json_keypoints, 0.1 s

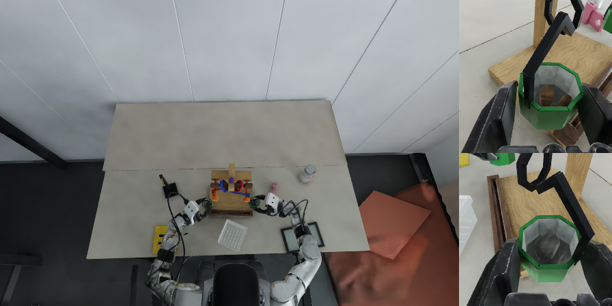R 351 -89 61, 27 88 -39, 96 -29 -2, 44. L 340 115 66, 66 -69 -30, -71 -70 3, 44. Camera 78 22 1104, 44 1 -90, 3 -100 1
{"right": {"points": [318.8, -194.3, 108.3, 320.2, -79.2, 61.9, 381.0, -97.9, 60.9]}, "left": {"points": [261.1, 197.6, 102.3, 317.5, 92.7, 67.1, 363.0, 137.2, 65.0]}}

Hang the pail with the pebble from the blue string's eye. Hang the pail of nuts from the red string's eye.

{"right": {"points": [328.1, -190.8, 113.0, 337.5, -77.8, 66.3, 385.8, -93.3, 66.1]}, "left": {"points": [271.7, 197.2, 105.7, 333.9, 97.7, 70.1, 369.7, 133.2, 69.1]}}
